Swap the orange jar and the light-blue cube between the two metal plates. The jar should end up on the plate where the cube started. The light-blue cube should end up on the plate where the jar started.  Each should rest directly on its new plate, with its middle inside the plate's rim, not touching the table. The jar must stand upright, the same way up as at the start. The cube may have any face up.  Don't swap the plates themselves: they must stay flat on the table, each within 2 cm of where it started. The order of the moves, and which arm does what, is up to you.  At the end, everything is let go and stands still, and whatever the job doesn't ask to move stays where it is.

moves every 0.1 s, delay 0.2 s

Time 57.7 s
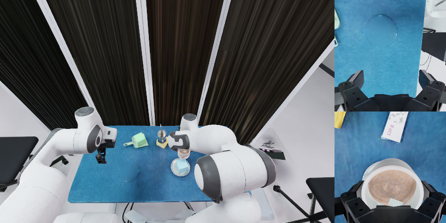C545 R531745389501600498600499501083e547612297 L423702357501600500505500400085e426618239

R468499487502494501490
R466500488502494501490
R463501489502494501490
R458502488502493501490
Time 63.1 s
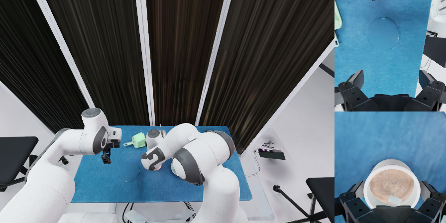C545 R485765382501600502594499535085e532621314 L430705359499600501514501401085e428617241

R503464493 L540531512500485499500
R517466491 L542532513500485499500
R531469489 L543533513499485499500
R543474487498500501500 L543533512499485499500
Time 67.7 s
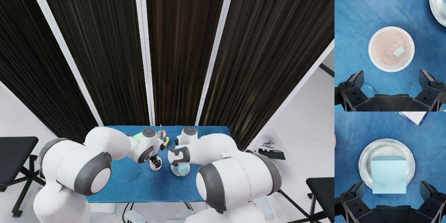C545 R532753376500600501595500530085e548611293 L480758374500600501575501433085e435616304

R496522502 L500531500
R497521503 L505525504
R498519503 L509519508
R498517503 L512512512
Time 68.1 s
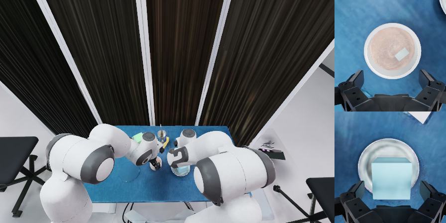C545 R531759376500600501595500531085e547612297 L479767373500600500575500434085e435619311

R498514504 L513507513
R498512504 L512504512
R498509505 L508503509
R498508505 L506502507
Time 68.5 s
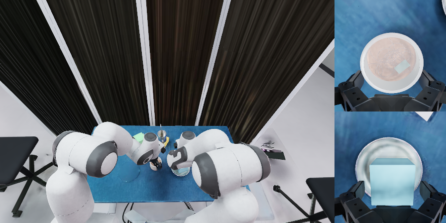C545 R531762375500600500595500531085e546613301 L482770376501600500575500434085e436621315

R498508505 L505502507
R498509505 L505502507
R499509505 L505502507
R499508505 L503502505
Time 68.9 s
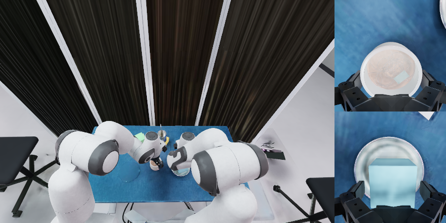C545 R531764375500600500595500530085e546614303 L485770379502600501575499434085e436623317

R499506505 L501502502
R499504506 L499501500499500503500
R499503506 L498501499499500503500
R499503506 L498501499499500503500
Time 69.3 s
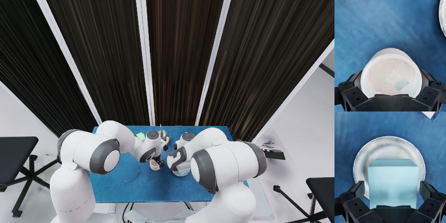C545 R531765375499600500595500530085e546615304 L486770380502600501575499434085e437623318

R499503505 L498500499499500503500
R499502503
R500502502
hold
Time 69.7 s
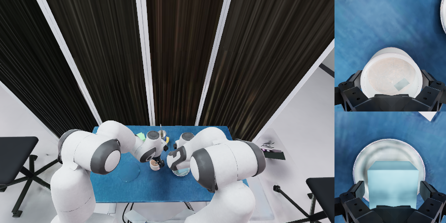C545 R531766376500600500595500531085e546615305 L486770380500600501575500434085e438623318

hold
hold
R500498499
R500498499
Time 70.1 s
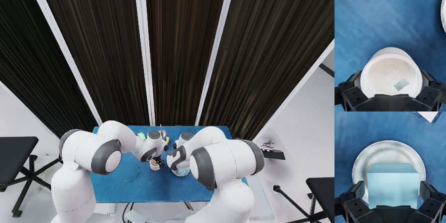C545 R531766377500600500595500531085e545615306 L486770380500600500575501434085e438623318

R500498499
R500498499
R500498499
R500498499
R500498499500500500460 L500500500500500500460
R500498499500500500460 L500500500500500500460
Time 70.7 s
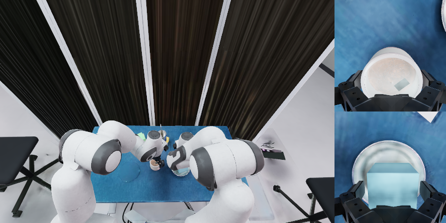C545 R531766377500600500595500531085e545615306 L486770380500600500575501434085e438623318

R500498499500500500460 L500500500500500500460
R500498499500500500460 L500500500500500500460
R500499499500500500460 L500500500500500500460
R501499498500500500460
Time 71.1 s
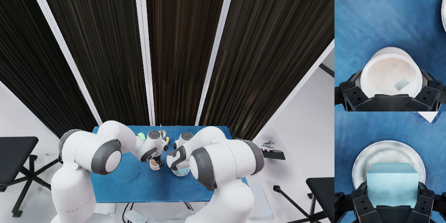C545 R531766377500600500595500531061e545615306 L486770380500600501575501434083e438623318

R501500498500500500460
R501500498500500500460
R500500498
R500500498
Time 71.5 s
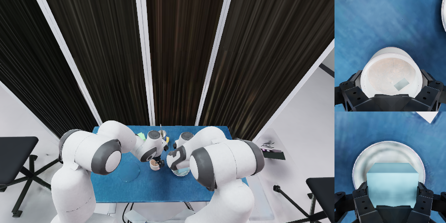C545 R531766377500600500595500531061e545615306 L485770380500600501575501434083e438623318

R500500498
hold
R500495499 L500496500
R500491499 L500492500
R500480500 L500480500
R500470500 L500469500
R500466500 L500462500
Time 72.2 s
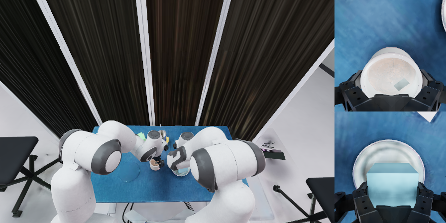C545 R531765376500600500595500531061e546614303 L485770380499600500575501434083e438623317

R499465500 L500460499
R499476499 L499470498
R498486499 L498482497
R498496498 L498491495
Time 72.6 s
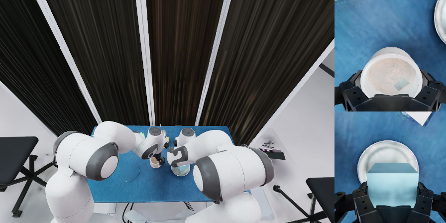C545 R531755377501600500595499531061e547612296 L486760381498600501576502435083e437620312

R498501498 L497497494498501498490
R497502499 L498498494498501498490
R497502500 L498498495498501498490
R497501501 L498498496
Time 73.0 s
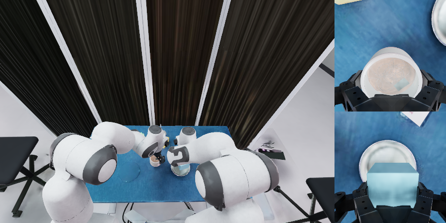C545 R531754376501600501595499531061e547611293 L486759381498600501576502435083e437619310

R497501501 L498498497
R498501501 L499497498
L500498499
hold
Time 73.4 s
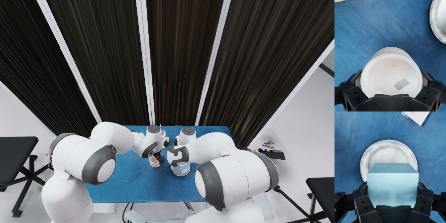C545 R531754376500600500595500530061e547611293 L485759380500600500575500434083e437618310

hold
hold
R501501502
hold
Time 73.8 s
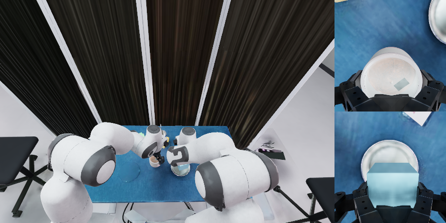C545 R530754376500600500595500531061e547611293 L485758380500600500575500434083e437618309

R507501507
R514501513
R524500523
R533500531
R533500531
R535501533 L506500500
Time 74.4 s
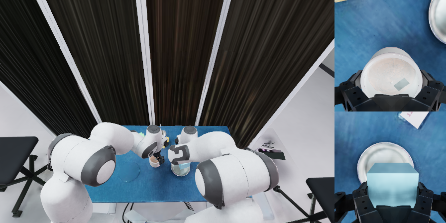C545 R535753380500600501595500531061e548612295 L485758380500600500575500434083e437618309

R535501534 L512500499
R537501535 L518500498
R538501537 L529499498
R539501537 L539498498
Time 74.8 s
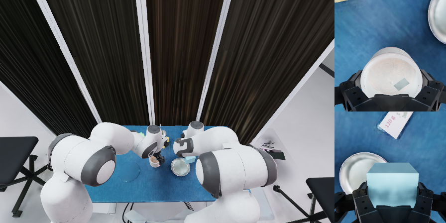C545 R543753388500600502595500531061e549613300 L486758380500600500575500434083e437618309

R539501538 L546498499
R539501538 L551498500
R539501538 L553500500
R539501538 L554501501
